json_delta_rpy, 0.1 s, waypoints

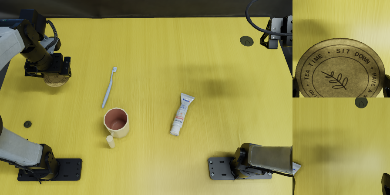R 277 -355 309, 49 1 -87, 0 -100 -1, 98. L 309 313 101, 13 1 -99, 2 -100 0, 93. Camera -80 0 720, 43 -1 -90, -1 -100 0

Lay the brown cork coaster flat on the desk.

{"right": {"position": {"x": 0.1, "y": 0.0, "z": 0.1}}, "left": {"position": {"x": -11.5, "y": 30.7, "z": -23.8}, "rotation": {"roll": -0.2, "pitch": 3.1, "yaw": 5.8}, "grip": 0.91}}
